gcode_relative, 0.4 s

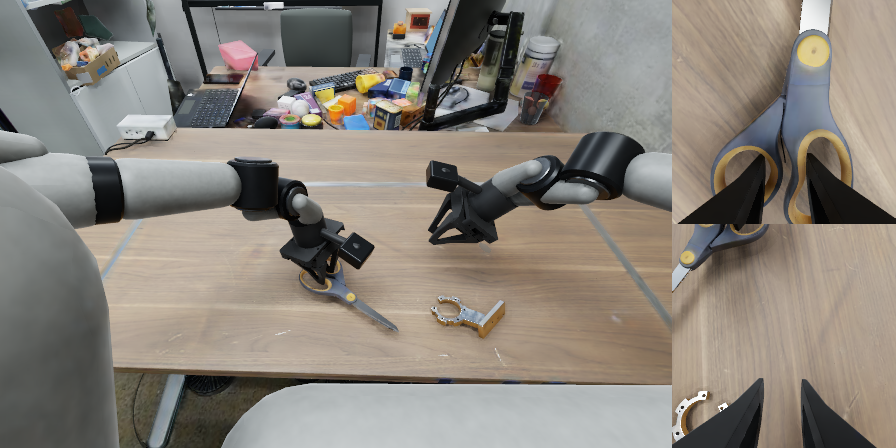R 455 -111 108, 10 58 -81, 99 -17 0, 23. L 418 84 39, -14 -20 -97, -83 56 0, 25. Base. Camera 62 60 535, 70 0 -72, 1 -100 0

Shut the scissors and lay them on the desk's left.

T1 G91 G1 X0.0 Y0.0 Z0.0 A0.0 B0.0 C0.0 S24.4
T2 G91 G1 X6.6 Y25.8 Z14.9 A0.5 B0.0 C15.2 S0.0
